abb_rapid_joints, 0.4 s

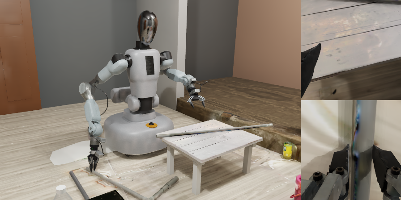R joints -98 56 34 84 2 -29 -8, 148 -516 26, 27 -23 -93, 32 -89 31, 24. L joints 123 -65 -69 -135 -33 26 23, 288 336 403, 76 -20 -62, -25 -97 1, 92. Camera 1815 -1054 1014, -82 50 -26, 52 85 0
T_ROB_R: MoveAbsJ [-98.2,56.4,34.0,83.6,1.9,-29.0,-8.3], vmax, fine, tool0;
T_ROB_R: g_MoveTo 23.8;
T_ROB_L: MoveAbsJ [122.8,-65.5,-69.4,-135.0,-33.1,26.5,23.4], vmax, fine, tool0;
T_ROB_L: g_MoveTo 92.2;

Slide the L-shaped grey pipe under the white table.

T_ROB_R: MoveAbsJ [-96.4,55.0,30.8,84.4,-0.5,-29.0,-9.1], vmax, fine, tool0;
T_ROB_R: g_MoveTo 0.0;
